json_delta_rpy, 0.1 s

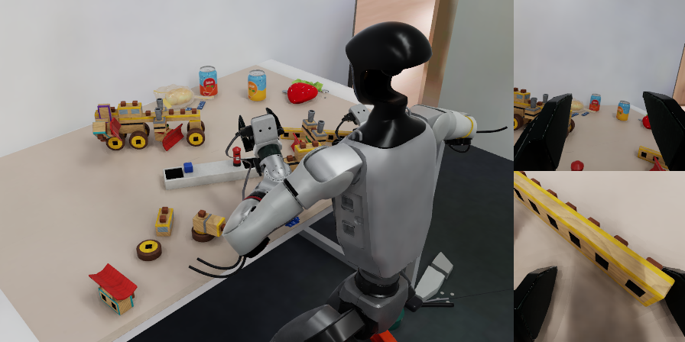R 330 -295 14, 87 -9 -49, -9 -100 2, 83. L 305 61 217, 85 -34 40, -43 -89 17, 58. Camera -525 738 754, 65 -54 -54, -64 -77 -1

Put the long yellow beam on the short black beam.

{"right": {"position": {"x": -1.3, "y": 3.1, "z": -0.1}, "rotation": {"roll": -0.1, "pitch": 0.0, "yaw": -0.6}}, "left": {"grip": 0.71}}
